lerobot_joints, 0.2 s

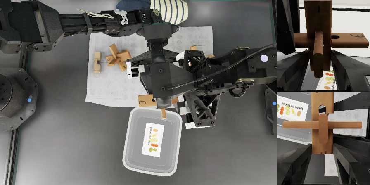R joints 3 -5 7 2 66 -4, -27 -56 244, -4 36 -93, 99 13 0, 27. L joints 21 38 -10 -84 103 117, -24 -23 213, -99 -12 1, -12 99 1, 27. Camera -141 14 790, 22 3 -98, 3 -100 -2
{"right_j1.pos": 3.0, "right_j2.pos": -4.8, "right_j3.pos": 7.3, "right_j4.pos": 1.6, "right_j5.pos": 66.0, "right_j6.pos": -4.5, "right_grip.pos": 44, "left_j1.pos": 21.4, "left_j2.pos": 37.8, "left_j3.pos": -10.1, "left_j4.pos": -83.7, "left_j5.pos": 103.0, "left_j6.pos": 117.2, "left_grip.pos": 45}

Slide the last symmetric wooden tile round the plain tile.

{"right_j1.pos": 3.1, "right_j2.pos": -4.7, "right_j3.pos": 7.1, "right_j4.pos": 1.2, "right_j5.pos": 66.1, "right_j6.pos": -4.0, "right_grip.pos": 0, "left_j1.pos": 20.6, "left_j2.pos": 38.1, "left_j3.pos": -10.5, "left_j4.pos": -83.8, "left_j5.pos": 103.2, "left_j6.pos": 117.1, "left_grip.pos": 0}
